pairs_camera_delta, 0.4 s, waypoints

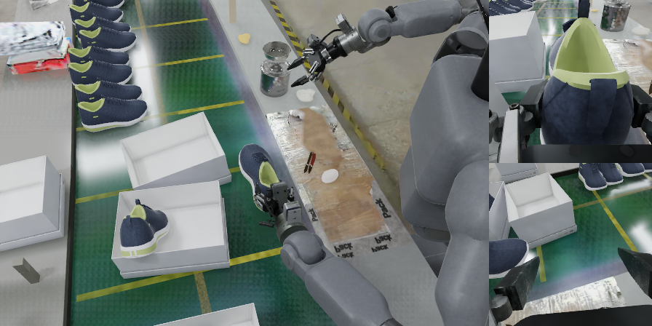R 151 -283 1260, -80 42 43, -6 -76 64, 88. L 70 59 1153, -24 -52 82, 97 -19 17, 65. Camera 1039, 0 -65 -76

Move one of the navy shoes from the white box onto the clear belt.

L: position x=+0 y=+49 z=+56 rotation rx=+0.1 ry=+0.4 rz=-0.2 grip=-41
